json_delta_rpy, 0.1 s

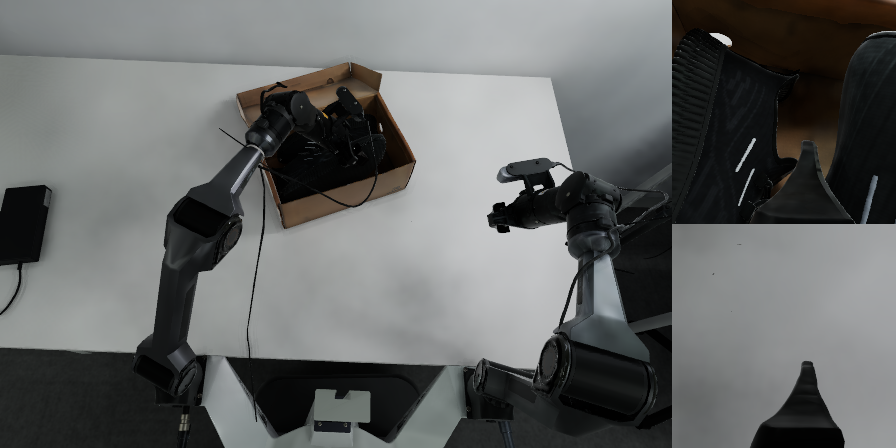R 304 -327 170, 30 8 -95, 24 -97 -1, 60. L 467 -26 136, 16 -59 -79, -87 -47 17, 58. Camera -48 8 882, 41 0 -91, 4 -100 2

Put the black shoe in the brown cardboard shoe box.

{"right": {"grip": 0.60}, "left": {"position": {"x": 0.1, "y": -0.2, "z": -2.6}, "grip": 0.30}}
